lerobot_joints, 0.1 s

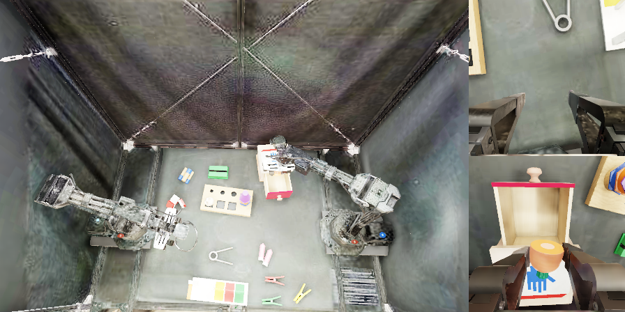R joints -37 1 13 0 69 46, 222 -165 166, 5 7 -100, -13 99 7, 37. L joints -12 -36 51 1 54 -2, -50 240 150, -6 -33 -94, -98 21 -1, 53. Camera -231 -4 1239, 44 2 -90, 3 -100 -1
{"right_j1.pos": -36.6, "right_j2.pos": 1.1, "right_j3.pos": 13.5, "right_j4.pos": 0.4, "right_j5.pos": 69.3, "right_j6.pos": 46.1, "right_grip.pos": 71, "left_j1.pos": -12.5, "left_j2.pos": -35.7, "left_j3.pos": 51.1, "left_j4.pos": 0.7, "left_j5.pos": 54.2, "left_j6.pos": -1.7, "left_grip.pos": 100}

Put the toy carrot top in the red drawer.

{"right_j1.pos": -37.1, "right_j2.pos": 5.3, "right_j3.pos": 14.8, "right_j4.pos": 0.3, "right_j5.pos": 68.9, "right_j6.pos": 46.2, "right_grip.pos": 0, "left_j1.pos": -12.5, "left_j2.pos": -35.7, "left_j3.pos": 51.1, "left_j4.pos": 0.7, "left_j5.pos": 54.2, "left_j6.pos": -1.7, "left_grip.pos": 100}
